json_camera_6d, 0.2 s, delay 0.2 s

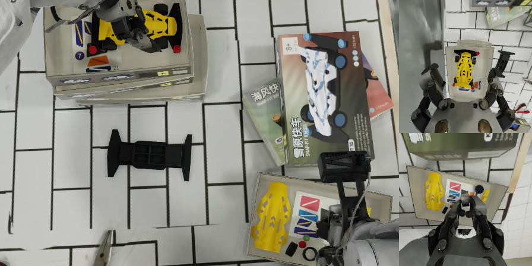R 222 135 867, -2 -12 99, 100 -6 1, 19. L -73 -180 797, 44 5 90, 12 99 -12, 106. Camera 940, 0 -22 -97
{"right": {"position": [0.222, 0.135, 0.867], "rotation": [-0.056, -0.991, -0.125, 0.998, -0.058, 0.013], "gripper": 0.019}, "left": {"position": [-0.073, -0.180, 0.797], "rotation": [0.890, -0.160, -0.427, 0.122, 0.986, -0.116], "gripper": 0.106}}

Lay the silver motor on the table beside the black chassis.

{"right": {"position": [0.221, 0.134, 0.854], "rotation": [-0.057, -0.990, -0.127, 0.998, -0.059, 0.016], "gripper": 0.000}, "left": {"position": [-0.073, -0.180, 0.797], "rotation": [0.890, -0.159, -0.427, 0.121, 0.986, -0.115], "gripper": 0.105}}
